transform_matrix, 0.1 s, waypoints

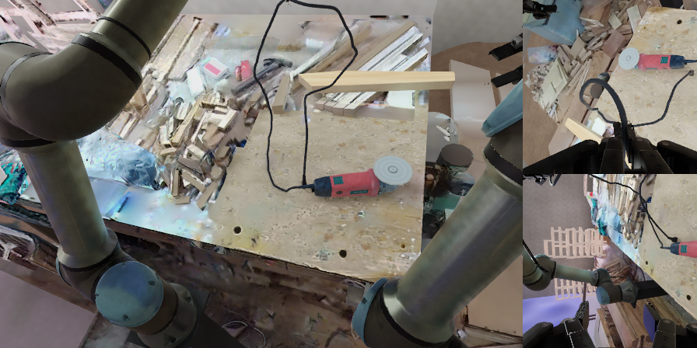R 489 -298 423, -35 87 -34, 9 -33 -94, 61. L 644 121 484, 1 -59 -81, -44 72 -53, 6. Camera -75 -83 810, 54 28 -79, 28 -95 -15
right matrix: 0.932 0.094 -0.351 0.489 0.361 -0.333 0.871 -0.298 -0.035 -0.938 -0.345 0.423; gripper: 0.061
left matrix: -0.897 -0.442 0.012 0.644 -0.363 0.721 -0.591 0.121 0.253 -0.534 -0.807 0.484; gripper: 0.006

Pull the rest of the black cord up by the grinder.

right matrix: 0.933 0.096 -0.347 0.489 0.358 -0.331 0.873 -0.297 -0.031 -0.939 -0.343 0.423; gripper: 0.060
left matrix: -0.903 -0.429 0.035 0.667 -0.374 0.742 -0.556 0.104 0.212 -0.515 -0.830 0.442; gripper: 0.000
